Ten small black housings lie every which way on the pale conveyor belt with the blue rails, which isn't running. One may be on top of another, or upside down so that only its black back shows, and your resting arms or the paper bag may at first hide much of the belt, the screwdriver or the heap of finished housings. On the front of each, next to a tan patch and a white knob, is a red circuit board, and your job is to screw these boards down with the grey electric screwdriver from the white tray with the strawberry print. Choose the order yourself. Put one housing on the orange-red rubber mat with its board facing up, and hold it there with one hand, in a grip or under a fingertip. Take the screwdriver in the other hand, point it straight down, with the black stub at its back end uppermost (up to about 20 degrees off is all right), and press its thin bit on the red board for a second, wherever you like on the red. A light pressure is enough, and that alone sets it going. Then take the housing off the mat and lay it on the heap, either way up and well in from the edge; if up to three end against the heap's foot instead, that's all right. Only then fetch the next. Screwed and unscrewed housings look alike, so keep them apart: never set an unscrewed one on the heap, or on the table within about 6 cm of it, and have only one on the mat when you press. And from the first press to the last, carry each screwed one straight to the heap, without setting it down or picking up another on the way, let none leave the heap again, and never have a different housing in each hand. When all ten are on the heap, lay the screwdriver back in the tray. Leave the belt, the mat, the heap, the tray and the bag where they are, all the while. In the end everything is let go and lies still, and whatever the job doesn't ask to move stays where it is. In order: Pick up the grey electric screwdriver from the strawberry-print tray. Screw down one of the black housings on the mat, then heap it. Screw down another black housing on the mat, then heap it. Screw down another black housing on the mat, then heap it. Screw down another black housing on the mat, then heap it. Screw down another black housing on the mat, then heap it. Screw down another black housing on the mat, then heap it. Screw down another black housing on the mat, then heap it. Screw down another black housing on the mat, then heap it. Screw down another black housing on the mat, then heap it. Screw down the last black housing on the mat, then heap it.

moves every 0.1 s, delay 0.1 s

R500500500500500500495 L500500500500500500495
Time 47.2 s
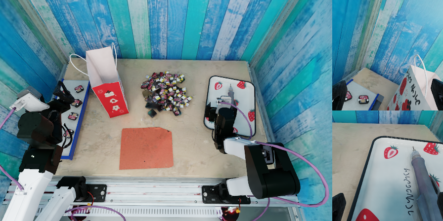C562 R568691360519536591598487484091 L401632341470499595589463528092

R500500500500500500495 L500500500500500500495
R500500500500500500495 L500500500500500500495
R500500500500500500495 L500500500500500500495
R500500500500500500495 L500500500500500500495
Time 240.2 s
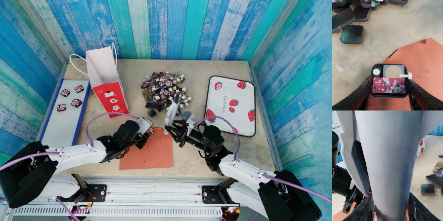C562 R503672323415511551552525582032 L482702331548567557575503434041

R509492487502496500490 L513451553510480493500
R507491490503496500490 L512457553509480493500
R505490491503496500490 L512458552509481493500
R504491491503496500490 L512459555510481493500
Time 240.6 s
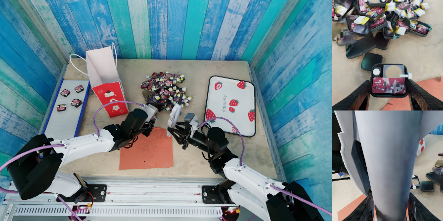C562 R506671321415512550552526581032 L486694343537565566585505447041

R504490491504496500490 L514460556510482492500
R504490491504496500490 L514463555510483492500
R504491491504496500490 L514467554511484492500
R504491490504496500490 L515469555511485491500
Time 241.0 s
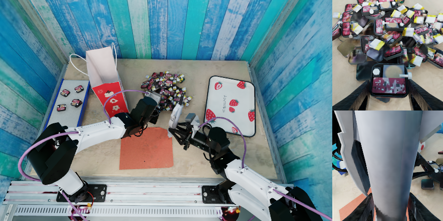C562 R507671321414513550552527581032 L490691357527564572591507460041

R504491490504496500490 L515470550512486491500
R505491490504497500490 L515473548513488490500
R506490490505497500490 L516476546514489489500
R505491491505497500490 L514474537513492489500
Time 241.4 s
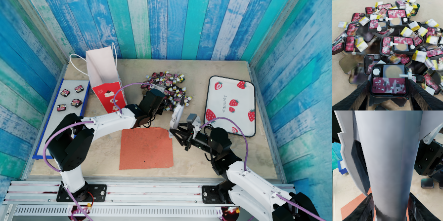C562 R508670320414513550552526581032 L493693368520563575595508469041

R504491492505497500490 L511478529513494489500
R503492492504496500490 L509478523514495488500
R504492492504496500490 L510480522514496488500
R504491492505497500490 L508485520513496489500
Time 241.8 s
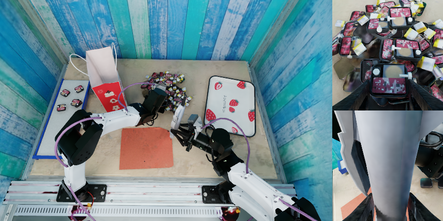C562 R509669319415513550552526581032 L495697372518562576596507472041

R502490492505497500490 L506488517512496490500
R501491492505496500490 L505487515511496491500
R501492493504496500490 L505484515511496491500
R501492493504496501490 L505485515511497491500
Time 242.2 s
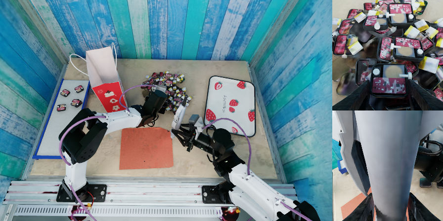C562 R510669319415513550552526581032 L495700373518561577596507472041

R501491493504497501490 L505488514510497492500
R500491494505497501490 L504490513509497492500
R500491494505497501490 L503491512508497493500
R501491494505497501490 L503491511508497494500
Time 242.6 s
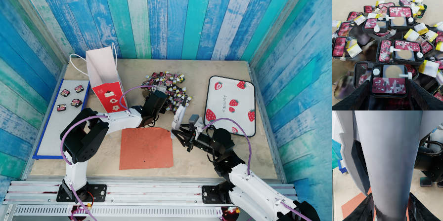C562 R510669319415514550552526581032 L496701374519559579596505473041

R501491494505497501490 L503491510507497494500
R500491494505497501490 L502491510507497494500
R500491494505497501490 L502491509507498494500
R500490494505497501490 L503491509507498494500
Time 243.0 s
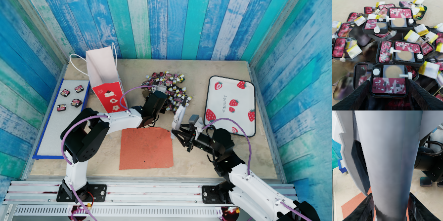C562 R510669319415514550552526581032 L496701374519558579596505473041

R501490494505497501490 L502491509506498495500
R501490494505497501490 L502490509506498495500
R500491494505497501490 L502490509506498495500
R500490494505497501490 L502490509506498495500
R500490494505497501490 L502490509506498495500
R501490494505497501490 L502490509506498495500
R501490494505497501490 L502491509506498495500
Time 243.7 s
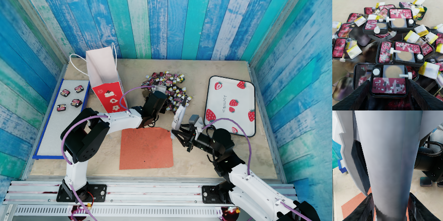C562 R510669319415514550552526581032 L496701374519557580596505473041

R500490494505497501490 L502491508505498496500
R500490494505497501490 L502490507505498496500
R500490494505497501490 L501491506504498496500
R501490494505497501490 L501491506504498497500
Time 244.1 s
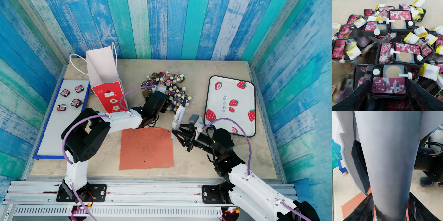C562 R510669319415514550552526581032 L496701375520556580596504474041

R501490494505497501490 L501491506504498497500
R500492494504497501490 L501491506504498497500
R500494495503497500490 L501491506504498497500
R500495496503497500490 L501491506504498497500
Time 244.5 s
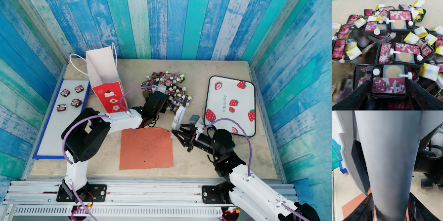C562 R510668318414512550551525582032 L496701375520556580596504474041

R500495496503497500490 L501491506504498497500
R500494496503497501490 L501491505504499497500
R500494496503498501490 L501492504503499497500
R501494497503498501490 L502492503502500498500
